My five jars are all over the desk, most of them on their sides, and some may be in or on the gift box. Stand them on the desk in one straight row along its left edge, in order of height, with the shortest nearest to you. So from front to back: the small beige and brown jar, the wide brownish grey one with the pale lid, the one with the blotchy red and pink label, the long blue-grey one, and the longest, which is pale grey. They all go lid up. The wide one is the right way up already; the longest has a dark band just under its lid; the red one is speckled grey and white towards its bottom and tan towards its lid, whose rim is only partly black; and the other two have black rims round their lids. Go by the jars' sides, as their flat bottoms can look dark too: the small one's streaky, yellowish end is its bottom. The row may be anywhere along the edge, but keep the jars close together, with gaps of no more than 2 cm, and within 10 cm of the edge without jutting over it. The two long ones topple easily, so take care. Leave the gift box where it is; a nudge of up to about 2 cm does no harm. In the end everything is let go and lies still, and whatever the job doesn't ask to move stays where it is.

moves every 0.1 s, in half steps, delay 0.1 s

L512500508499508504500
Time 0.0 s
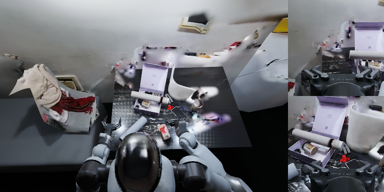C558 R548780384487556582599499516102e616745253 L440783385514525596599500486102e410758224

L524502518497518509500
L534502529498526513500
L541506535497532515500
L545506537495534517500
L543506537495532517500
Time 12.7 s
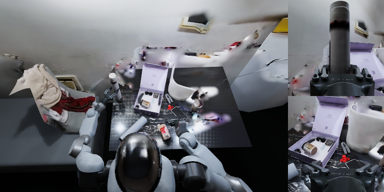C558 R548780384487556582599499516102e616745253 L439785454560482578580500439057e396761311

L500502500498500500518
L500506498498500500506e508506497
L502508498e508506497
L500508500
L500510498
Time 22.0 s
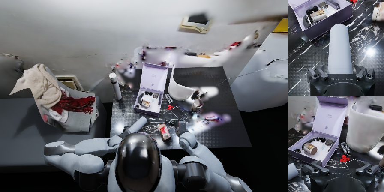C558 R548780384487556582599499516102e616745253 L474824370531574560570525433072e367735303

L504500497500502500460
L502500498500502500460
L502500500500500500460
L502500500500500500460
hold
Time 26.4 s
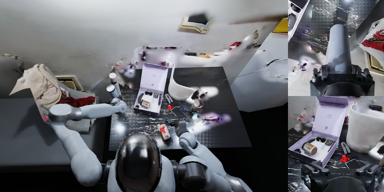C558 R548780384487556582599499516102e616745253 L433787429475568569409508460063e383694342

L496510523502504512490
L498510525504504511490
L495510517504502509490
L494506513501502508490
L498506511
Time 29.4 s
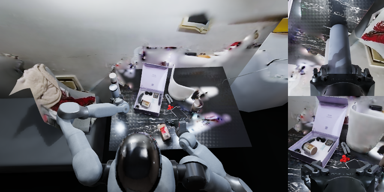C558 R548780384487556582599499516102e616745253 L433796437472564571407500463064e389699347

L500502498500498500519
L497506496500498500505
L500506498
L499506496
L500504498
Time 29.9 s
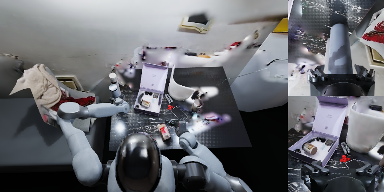C558 R548780384487556582599499516102e617744254 L432795437472564571407501462084e389699347

L500504498
L500506498
L500506498
L499504496
L499504496
L499506496
L499504496
L500504498
L499506496
L499506496
L500504498
L500504498
L499506496
L499506496
L500504498
L500504498
L499506496
L499506496
L499504496
L500504498
L499506496
L499506496
L500504498
L500504498
L499506496
R510504508500500498500 L506496487
R521508517499498496500 L510486476
R539512528499498494500e544448533 L516472463
R553514533499498492500e554432543 L518464452
R563516533498496490500 L533466445493502497500
R564516531499496492500 L542474442491504495500
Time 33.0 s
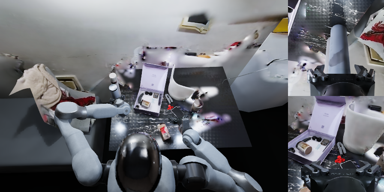C558 R556782390487557581598496519102e624734259 L436788429471565570408501462084e388695346

R553510525e530444521 L535482457493504497500
R554512521e532434521 L539496458487504494500
R561512522500496498500 L551500456482504491500
R556512516 L547494467487504494500
R560510516500498498500 L549500465487504494500
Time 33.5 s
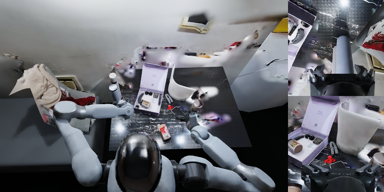C558 R570785396486557581597493521102e631720262 L447784419477573565407502465084e388692346

R562510517500496500500 L558506459482504491500
R562508517500498498500 L549506467484504493500e523478514
R559510514500498500500 L547508469484504493500e525474514
R564510515502494502500 L555510466482504491500
R561510513 L546508474484504493500
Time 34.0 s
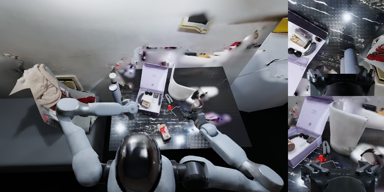C558 R582786400480556580596495527102e634711263 L460786410485583553406505467084e393689349

R563512513500498502500 L546508474484504493500
R562510515503494504500 L555512466480504491500e527486514
R564510515 L550510473484504493500e527480514
R562510515502496502500 L545508478486504492500
R562510517503492506500 L551516467482504491500
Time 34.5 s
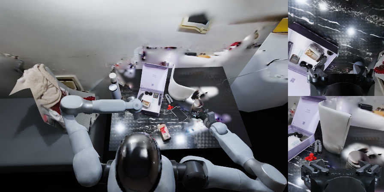C558 R594788403474554580595498532102e634708264 L473788403493591542405507469084e399688352

R564514515 L546510474486504492500
R558514518504498499500 L548510473484502493500
R556516520505494503500 L557514465480502489500e529496513
R556518516503498504500 L548510473484504491500e524492510
R543518523502498502500 L541510478486504492508
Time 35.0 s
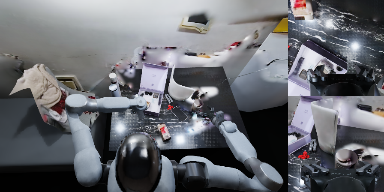C558 R609792407470552580593499536102e633714266 L487790396503596529405511471084e404689355

R529526527502496502500 L553516466482504491508
R524524522 L550512471484502493506
R511518516 L548512473484502491500
R499516514 L555514468482504489500
R495514509 L546512472484502493500
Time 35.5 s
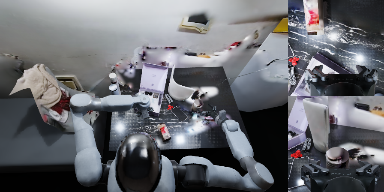C558 R612797412468550580593499538102e631723268 L500793388511598514405515472091e409692357

R499508504 L548512473484502491500
L555516466482502489500
L546514472486502490500e523514506
L548514471486502490500
L553518468482502491500
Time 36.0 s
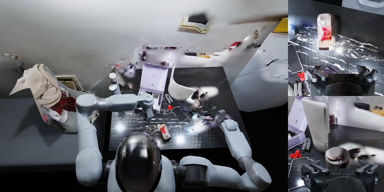C558 R612798412468550580593499538102e630725269 L512796381520598502406519471091e415697359

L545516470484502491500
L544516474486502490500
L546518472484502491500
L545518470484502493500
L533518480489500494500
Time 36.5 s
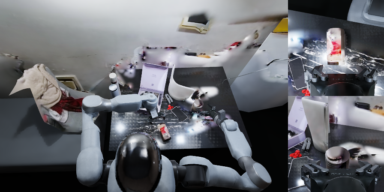C558 R612798412468551580593500538102e630725269 L525800373528595488407523470091e420704360

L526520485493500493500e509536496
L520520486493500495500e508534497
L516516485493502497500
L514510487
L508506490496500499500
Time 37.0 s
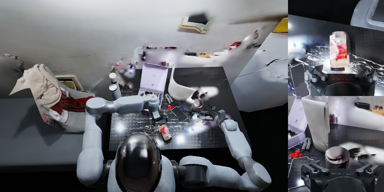C558 R612798412468551580593500538102e630725269 L529804371530594484408525470091e423709360

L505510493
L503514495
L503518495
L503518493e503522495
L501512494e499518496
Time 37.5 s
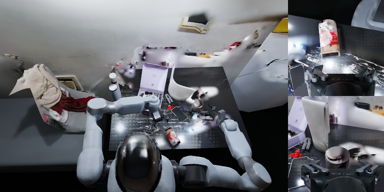C558 R612798412468551580593500538102e630725269 L530806370531594483408525470091e424711359

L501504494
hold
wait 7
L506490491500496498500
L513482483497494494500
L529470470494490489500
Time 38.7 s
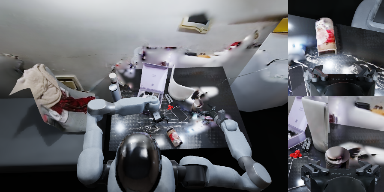C558 R612798412468551580593500538102e630725269 L531805368533593482409526467091e423713359

L536464465494486487500
L550472461491492483500
L562482462488494480500
L541492478494496487500
L528514489497498492500e509534492
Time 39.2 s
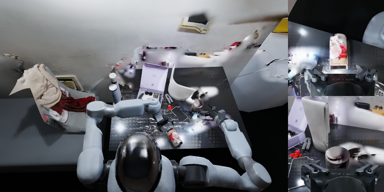C558 R612798412468551580593500538102e630725269 L543800360546586478416534458091e422718357

L533534490497500492500e516544489
L524538488
L514528498
L508540497
L506554489
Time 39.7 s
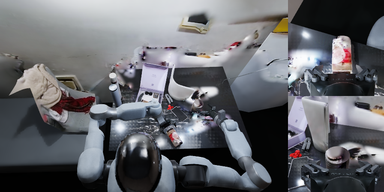C558 R612798412468551580593500538102e630725269 L548808358549584477418537457091e425724356

L500538490
L509528496
L516530501
L513534496
L510528500e512524490
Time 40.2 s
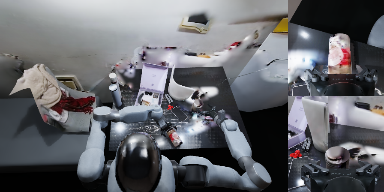C558 R612798412468551580593500538102e630725269 L550817356549584477417536457091e429729354

L508518501e508522490
L508514499
L508512501
L508512501
L506514501
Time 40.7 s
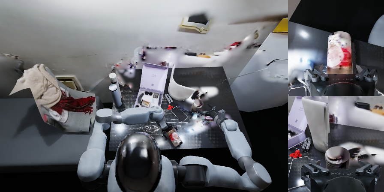C558 R612798412468551580593500538102e630725269 L552821356549584477417536457091e431732353

L506516499
L506514499
L504508499502500500460
L502502502502500500460
L500502500500500500460
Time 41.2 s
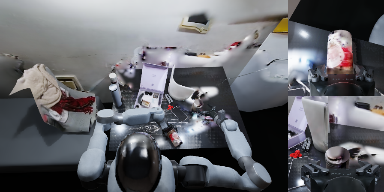C558 R612798412468551580593500538102e630725269 L553823356549584477418537457071e432733353

L500500500500500500460
L500500500500500500460
L500500500500500500460
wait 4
L502486498
L504472497
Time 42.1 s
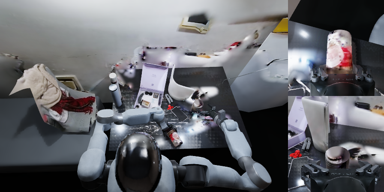C558 R612798412468551580593500538102e630725269 L553823356549584477417536457071e431732353

L491452506506502501490
L478442514511502502490
L459450523517502503490
L450460525521504504490
L458476516517504505490e465484500
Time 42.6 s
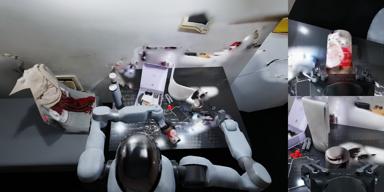C558 R612798412468551580593500538102e630725269 L544812361545588486416537461071e425726355

L460480515517504505490e465488498
L451478521519504505490
L457480522517502503490
L456484518517502505490
L447486522521504506490
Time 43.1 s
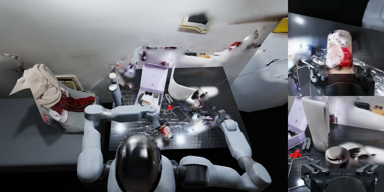C558 R612798412468551580593500538102e630725269 L532809367540591499413538469071e415721355

L455486520517502505490
L456488516517502505490
L445486524521502506490
L453488521517502505490e463490488
L456488516517502505490e465492486
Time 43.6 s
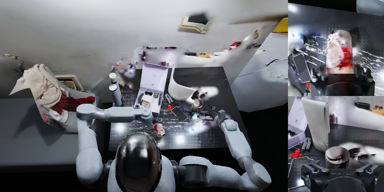C558 R612798412468551580593500538102e630725269 L518806374535593515410537476071e406715353

L449488521521502504490
L455490518517502505490
L456490518515502505490
L446486526521502506490
L451490523517500505490
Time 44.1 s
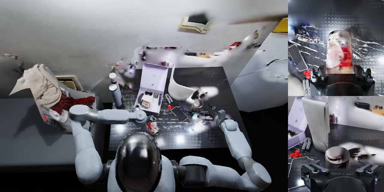C558 R612798412468551580593500538102e630725269 L505804381530591530408536484071e398712350

L456490516515502505490
L448488526521502506490
L455490520517500505490
L456490516515500505490
L446486526521502506490e465496476
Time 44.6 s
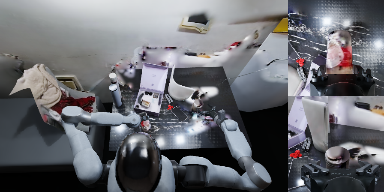C558 R612798412468551580593500538102e630725269 L492802386525587543406532489071e389708346

L453490521518500507490e469500477
L456494514516500507490
L449488523519502507490
L451492521515500505490
L457490520517500505490
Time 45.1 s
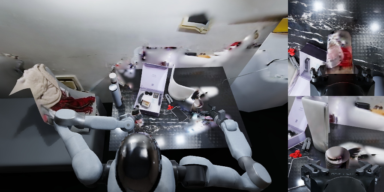C558 R612798412468551580593500538102e630725269 L478800393518580556404526494071e382707340

L448486526522500508490
L455492518516500507490
L457490520516500507490e475506476
L446486528522500508490e472508468
L453494519516498507490
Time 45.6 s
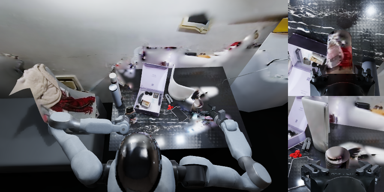C558 R612798412468551580593500538102e630725269 L464797400512570570402519498071e376706335

L455494518516500507490
L446488528520500509490
L451494521516498507490
L454494525518500507490e481514471
L442494531520500511490e475518464
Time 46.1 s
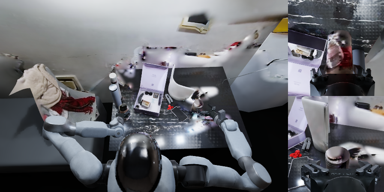C558 R612798412468551580593500538102e630725269 L452795405508560580401513501071e371706329

L447500524516498509490
L454498526516500509490
L452500529518500509490
L450502527516498509490
L476500514509500505490e490516479
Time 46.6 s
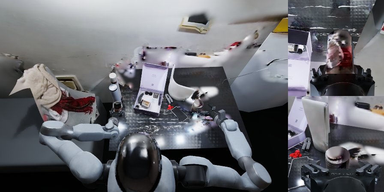C558 R612798412468551580593500538102e630725269 L439796412502548588400503501071e368709324

L484506513507500503490e493522481
L485510517509500503490
L483508519509500503490
L489506516506502501490
L492506512504502501490
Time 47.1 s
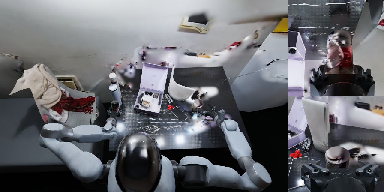C558 R612798412468551580593500538102e630725269 L435799415501544590400501501071e367713322

L495502507e496516489
L501502506e498520488
L503504508
L504506509
L508506509
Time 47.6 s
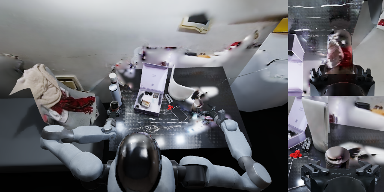C558 R612798412468551580593500538102e630725269 L434802416501544590400500501071e367716320

L505500507
L505494505e499510492
L505492505e499510492
L503494504
L503492504
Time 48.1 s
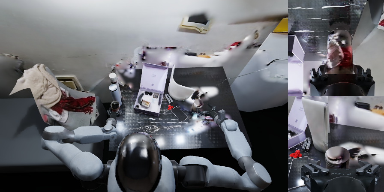C558 R612798412468551580593500538102e630725269 L434803416501543590400500501071e367717320

L503492504
L503492504
L503492506
L503492506
L503494504
L502494502
L503494504
L501496504
L500496502
L500496502
L502494502
L502494502
L502496502
L502496502
L502496502
L502496502
L502496502
L502496502
L502496502
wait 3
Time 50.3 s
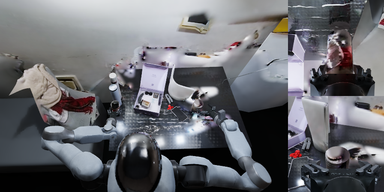C558 R612798412468551580593500538102e630725269 L435802417501543590400500502071e368717320

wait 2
L499506504
L499510508
L498516511
L497516509
L497514507e501518492
L496512503e500520488
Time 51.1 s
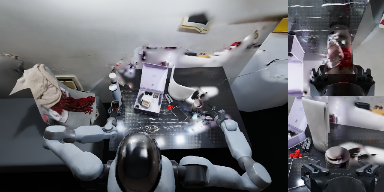C558 R612798412468551580593500538102e630725269 L435804419502542591400500502071e368719321

L494514499
L494512499498498500521
L498506500500498500521
L500502500500500500518
L495508497498500502506
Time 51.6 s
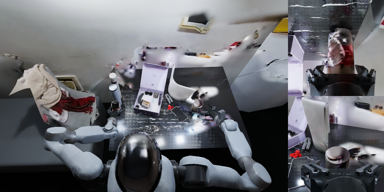C558 R612798412468551580593500538102e630725269 L435804419501542591400501501091e369721320

L493510497
L495508497
L497508496
L497508496
L497508496
L497508496
L497508496
L498506498
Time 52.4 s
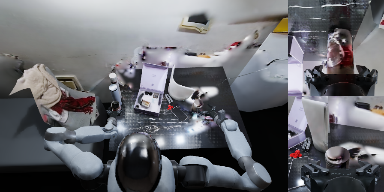C558 R612798412468551580593500538102e630726269 L435805419501542591400500501092e368721319

L500504498
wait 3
R490518512 L500486480
R482538524 L500470464
R479548528 L502462455
R487540529 L505464460
